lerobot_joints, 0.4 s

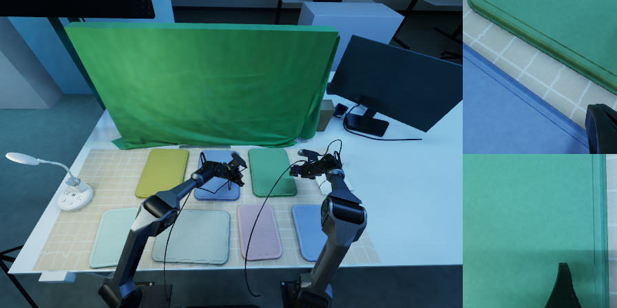R joints -18 119 -89 27 50 -30, 476 -370 80, 38 24 -90, -1 -97 -26, 56. L joints -39 136 -114 -21 36 33, 467 -96 71, 34 -54 -77, -81 -58 5, 0. Camera -43 -36 870, 63 -2 -78, 0 -100 2
{"right_j1.pos": -17.7, "right_j2.pos": 118.8, "right_j3.pos": -89.3, "right_j4.pos": 27.4, "right_j5.pos": 50.4, "right_j6.pos": -30.4, "right_grip.pos": 56, "left_j1.pos": -38.6, "left_j2.pos": 135.6, "left_j3.pos": -113.5, "left_j4.pos": -21.1, "left_j5.pos": 36.5, "left_j6.pos": 32.7, "left_grip.pos": 0}

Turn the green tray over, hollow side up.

{"right_j1.pos": -18.8, "right_j2.pos": 125.7, "right_j3.pos": -98.1, "right_j4.pos": 30.3, "right_j5.pos": 54.7, "right_j6.pos": -33.7, "right_grip.pos": 55, "left_j1.pos": -39.4, "left_j2.pos": 144.7, "left_j3.pos": -127.0, "left_j4.pos": -23.4, "left_j5.pos": 39.0, "left_j6.pos": 35.6, "left_grip.pos": 0}
